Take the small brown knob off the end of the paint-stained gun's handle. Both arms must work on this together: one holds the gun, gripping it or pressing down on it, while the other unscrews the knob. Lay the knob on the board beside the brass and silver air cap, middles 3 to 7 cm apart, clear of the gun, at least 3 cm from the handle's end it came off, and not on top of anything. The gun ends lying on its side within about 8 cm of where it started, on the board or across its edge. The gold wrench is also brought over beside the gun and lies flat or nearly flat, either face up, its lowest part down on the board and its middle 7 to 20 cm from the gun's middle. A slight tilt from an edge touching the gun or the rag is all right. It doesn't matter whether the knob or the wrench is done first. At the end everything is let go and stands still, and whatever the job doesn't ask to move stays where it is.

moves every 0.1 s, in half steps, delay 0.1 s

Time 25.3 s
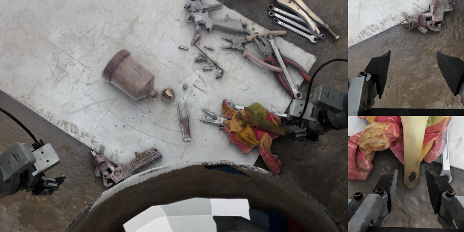C579 R578811303461592496527515595034e628656282 L442777276528594519555501416056e387664189

R494512501e497514493
R494512499e497514492
R494514499
R494512497
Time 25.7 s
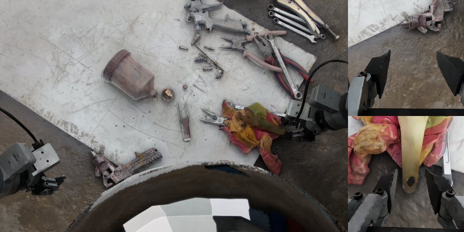C579 R577813303461592496527515595034e626658282 L442777276528594519555501416056e387664189

R494506499500498500466
R498502498500498500466
R498502498500500500476
R498502500500500500479
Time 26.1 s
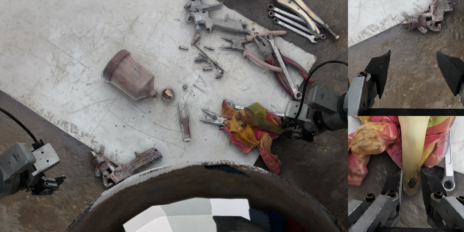C579 R576814303461592496526515595021e626659282 L442777276528594519555501416056e387664189

R498502500500500500479
R498500498500500500479
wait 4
R497456504500498498490
R497412510
R461404521505498497490
R425422514507496493490
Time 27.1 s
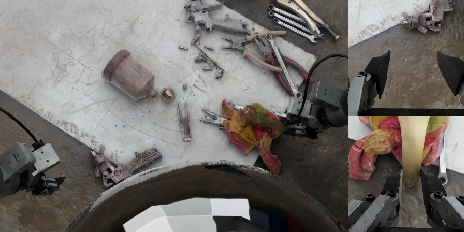C579 R577805304464593496526514595021e630653281 L442777276528594519555501416056e387664189

R401454502505494497490
R409480503504496499490
R419496503503496496490e478528513
R419496503503496496490e474530514
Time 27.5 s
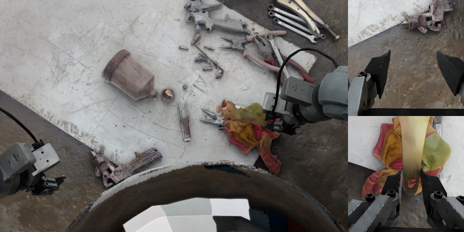C579 R563798305469595499525509596021e630649283 L442777276528594519555501416056e387664189

R419496505505498497490
R419496501503496496490
R417496498503496496490
R419498501503496494490
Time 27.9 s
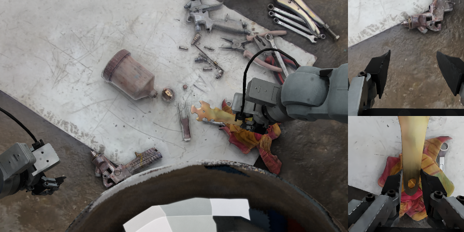C579 R546797306474596500522506597021e623656288 L442777276528594519555501416056e387664189

R419498501503496494490
R419498501503496496490
R421498501503498496490
R423498503503498494490e434516537
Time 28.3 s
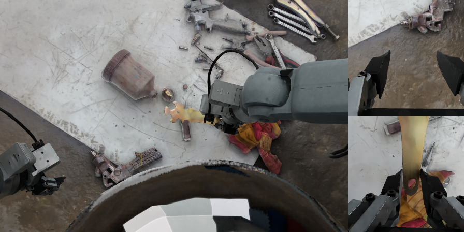C579 R531797306478598502520503598021e613661293 L442777276528594519555501416056e387664189

R423498505503496494490e425510542
R426498510505494493490
R428498510505496493490
R424502505503498494490
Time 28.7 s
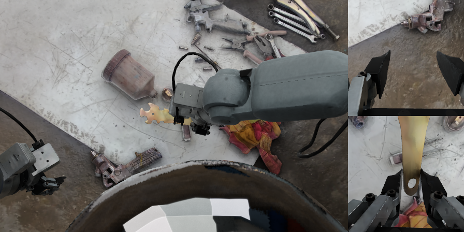C579 R516797306483598503518500598021e598665300 L442777276528594519555501416056e387664189

R425508504503498494490e406500537
R428508508505496493490
R444528508507496495490
R461544503505498495490
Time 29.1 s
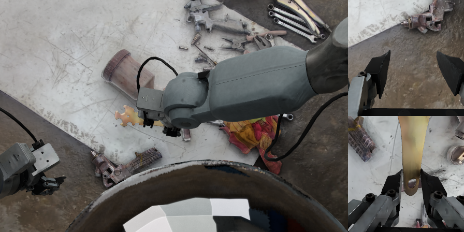C579 R501799306487599505516497599021e582667305 L442777276528594519555501416056e387664189

R482544497e434506507
R488538500e442494510
R497532510505496497490
R501528508
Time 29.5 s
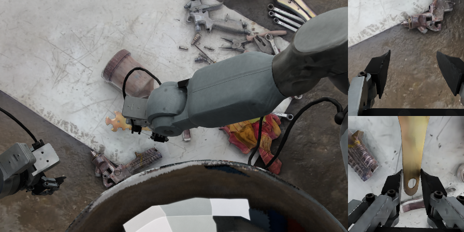C579 R496806304488599506515496599021e570669306 L442777276528594519555501416056e387664189

R496524499
R496520499e469496502
R498512502e471488508
R501508510
